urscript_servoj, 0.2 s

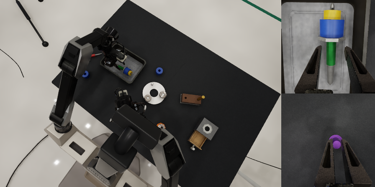R joints 66 121 -90 14 -29 0, 258 113 65, 32 41 -86, 77 -64 -2, 14. L joints 5 112 -107 57 -37 93, 419 275 70, 2 -53 -85, -100 -3 -1, 33. Camera 208 -21 855, 18 13 -98, 59 -80 0
servoj([1.1568, 2.1194, -1.5742, 0.2369, -0.5119, -0.0024]) # right
rq_move(219) # right
servoj([0.0948, 1.9534, -1.8589, 0.9903, -0.6450, 1.6247]) # left
rq_move(168) # left

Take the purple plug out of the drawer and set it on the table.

servoj([1.1528, 2.2521, -1.7046, 0.2580, -0.4454, -0.1119]) # right
rq_move(255) # right
rq_move(167) # left
